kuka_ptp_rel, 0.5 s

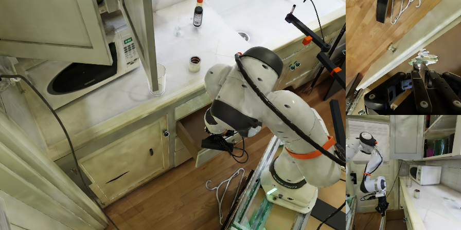R joints 35 37 -48 -155 -70 186 134, 300 -111 -169, -5 -34 -94, 94 30 -16, 7. Camera 166 532 1011, 28 -44 -85, -84 -54 0

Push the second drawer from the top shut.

PTP_REL {A1 8.98, A2 19.43, A3 7.88, A4 5.91, A5 8.85, A6 6.02, A7 -8.59}
GRIP(0.0)
